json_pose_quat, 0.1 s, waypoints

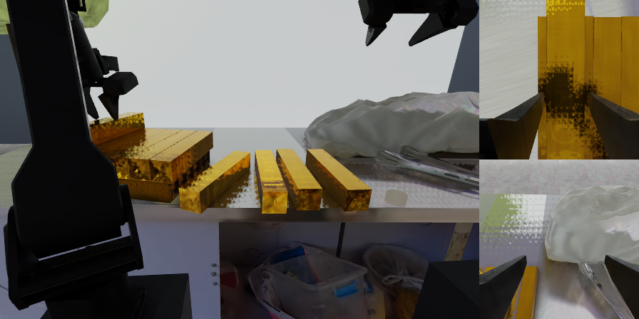R 352 -229 290, 77 -2 -64, -2 -100 0, 86. L 405 376 140, 32 -9 -94, -27 -96 0, 47. Camera -177 107 231, 94 -6 -33, -6 -100 0
{"right": {"position": [0.352, -0.229, 0.290], "rotation": [0.005, 0.905, -0.010, 0.426], "gripper": 0.086}, "left": {"position": [0.405, 0.376, 0.140], "rotation": [0.023, 0.976, -0.136, 0.166], "gripper": 0.047}}

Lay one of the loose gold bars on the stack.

{"right": {"position": [0.352, -0.229, 0.291]}, "left": {"position": [0.405, 0.376, 0.156], "rotation": [0.020, 0.977, -0.134, 0.165], "gripper": 0.052}}
